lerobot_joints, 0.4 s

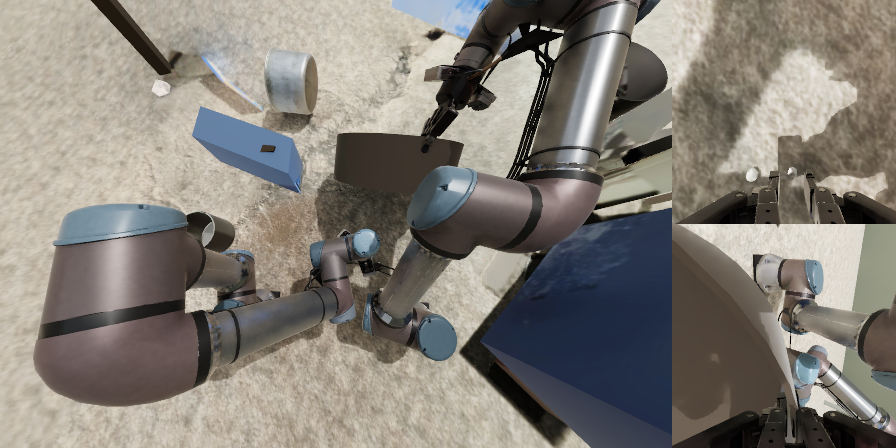R joints 77 -53 40 -16 -78 -98, 489 -221 396, -78 41 -47, -52 -2 85, 6. L joints 15 -78 129 -140 -91 -95, 237 -86 23, 0 0 -100, -34 94 0, 25. Camera 152 -31 837, 25 5 -97, 6 -100 -4
{"right_j1.pos": 76.7, "right_j2.pos": -53.1, "right_j3.pos": 40.3, "right_j4.pos": -15.6, "right_j5.pos": -78.0, "right_j6.pos": -97.8, "right_grip.pos": 6, "left_j1.pos": 14.5, "left_j2.pos": -78.2, "left_j3.pos": 129.0, "left_j4.pos": -140.4, "left_j5.pos": -90.5, "left_j6.pos": -94.7, "left_grip.pos": 29}

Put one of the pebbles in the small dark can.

{"right_j1.pos": 76.7, "right_j2.pos": -52.9, "right_j3.pos": 40.6, "right_j4.pos": -16.0, "right_j5.pos": -77.8, "right_j6.pos": -97.8, "right_grip.pos": 0, "left_j1.pos": 14.0, "left_j2.pos": -77.6, "left_j3.pos": 129.4, "left_j4.pos": -141.4, "left_j5.pos": -90.5, "left_j6.pos": -95.2, "left_grip.pos": 29}
